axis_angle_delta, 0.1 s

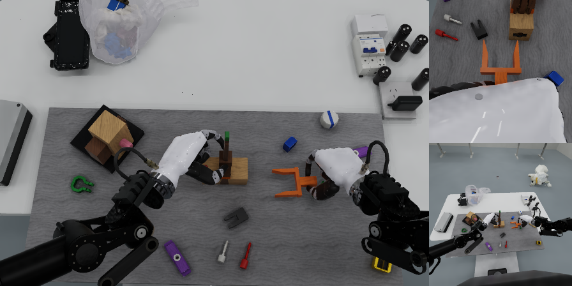R 407 -185 100, -6 64 -77, 100 7 -3, 17, tips -55 117 184, -63 161 203, -63 120 151, -83 124 141, -103 129 132. L 442 -12 142, 6 -91 -41, 100 3 7, 29, tips 36 113 188, 39 178 198, 43 127 147, 64 131 139, 85 135 132. Camera 150 3 977, 36 1 -93, 2 -100 0

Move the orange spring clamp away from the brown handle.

right position: -0.9 -2.1 -0.2; rotation: 0.29 -0.11 0.95 0.6; gripper: 0.0; thumb: 0.0 0.0 0.0; index: 0.0 0.0 0.0
left position: -0.1 0.4 0.8; rotation: -0.58 -0.80 -0.19 0.4; gripper: 3.4; thumb: 0.0 0.0 0.0; middle: 0.0 0.0 0.0
